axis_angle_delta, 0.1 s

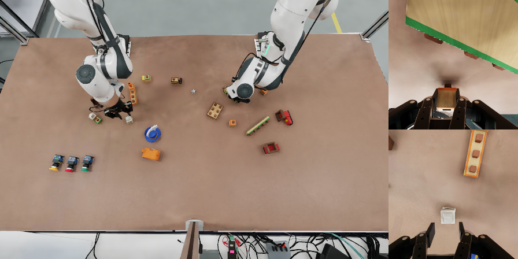R 442 -364 74, 1 0 -100, -40 92 -1, 46. L 184 305 16, -67 21 -71, -30 -95 0, 32. Camera 826 28 928, -33 -2 -94, 0 100 -2

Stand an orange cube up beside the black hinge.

right position: 0.0 0.0 0.0; rotation: 0.03 0.99 -0.12 0.1; gripper: 4.6
left position: 0.2 -0.2 0.9; rotation: 0.00 0.72 -0.69 0.7; gripper: 0.0
